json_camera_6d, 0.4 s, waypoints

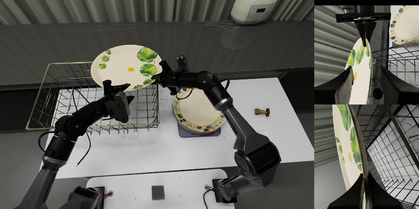R -9 -108 664, -76 -15 64, 34 75 57, 3. L -103 -43 586, 57 -48 67, 15 86 48, 44. Camera 865, 0 -47 -88
{"right": {"position": [-0.009, -0.108, 0.664], "rotation": [0.561, -0.649, 0.513, 0.337, 0.746, 0.574], "gripper": 0.003}, "left": {"position": [-0.103, -0.043, 0.586], "rotation": [0.805, 0.174, -0.568, 0.155, 0.862, 0.483], "gripper": 0.044}}

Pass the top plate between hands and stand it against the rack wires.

{"right": {"position": [-0.009, -0.107, 0.666], "rotation": [0.563, -0.646, 0.516, 0.340, 0.750, 0.568], "gripper": 0.000}, "left": {"position": [-0.072, -0.066, 0.634], "rotation": [0.805, 0.182, -0.565, 0.158, 0.852, 0.499], "gripper": 0.022}}
